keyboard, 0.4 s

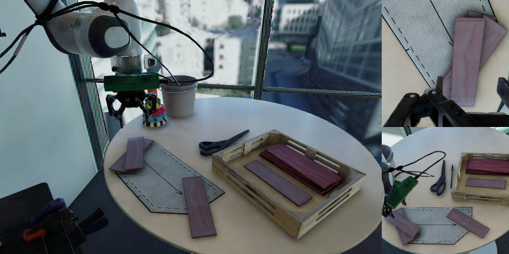R -177 340 648, -2 100 -1, -98 -2 -20, 70. Camera 463, 0 47 88, 100 1 0

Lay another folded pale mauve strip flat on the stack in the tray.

> a11 f1 w4 x1
